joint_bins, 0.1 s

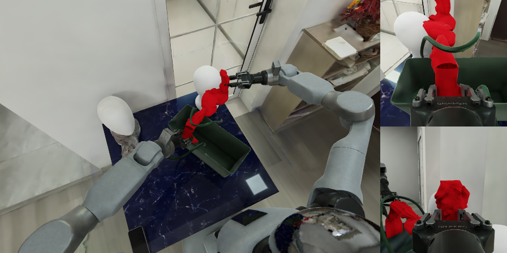R joints -149 -39 80 54 109 23 -73, 636 -259 365, 35 93 -8, 94 -35 0, 33. L joints 137 38 -85 -110 -90 19 9, 498 0 264, 33 -70 -64, -90 -43 -1, 47. Camera 136 164 1109, 42 -19 -89, -42 -91 0

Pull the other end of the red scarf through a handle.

126 127 128 129 128 130 129 0 123 128 129 127 127 136 128 9
